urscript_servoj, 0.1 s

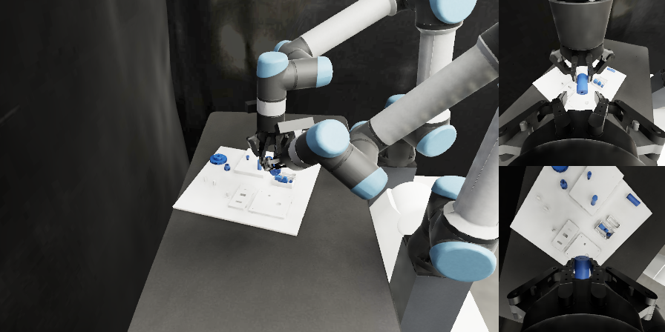R joints -160 -79 106 -116 -90 85, 447 59 161, -1 -1 -100, -91 -42 1, 31. L joints -195 -94 142 -173 -125 39, 417 131 193, 31 -67 -67, -91 -42 -1, 58. Camera 441 1030 771, 5 -84 -55, -100 -7 0
servoj([-2.7867, -1.3870, 1.8517, -2.0294, -1.5731, 1.4899]) # right
rq_move(163) # right
servoj([-3.4041, -1.6358, 2.4743, -3.0269, -2.1760, 0.6818]) # left
rq_move(81) # left

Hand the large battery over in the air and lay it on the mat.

servoj([-2.7834, -1.3854, 1.8490, -2.0357, -1.5749, 1.4962]) # right
rq_move(254) # right
servoj([-3.4025, -1.6306, 2.4766, -3.0346, -2.1781, 0.6824]) # left
